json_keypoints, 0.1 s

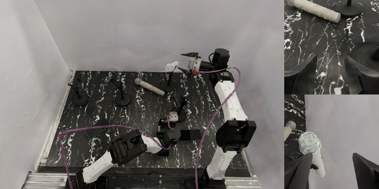R 534 -173 360, 40 90 -14, 58 -14 80, 68. L 366 -116 78, 100 6 -3, 6 -100 -1, 45. Camera -82 36 943, 57 -1 -82, 1 -100 2
{"right": {"points": [485.5, -281.9, 375.9, 508.4, -167.2, 324.6, 559.6, -179.6, 394.6]}, "left": {"points": [246.7, -122.7, 81.3, 368.4, -148.3, 77.6, 364.6, -83.2, 78.2]}}

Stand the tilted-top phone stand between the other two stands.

{"right": {"points": [509.8, -303.8, 355.7, 526.0, -189.1, 301.7, 577.5, -196.7, 372.6]}, "left": {"points": [236.1, -150.2, 70.7, 356.8, -179.1, 62.4, 354.9, -113.4, 66.7]}}
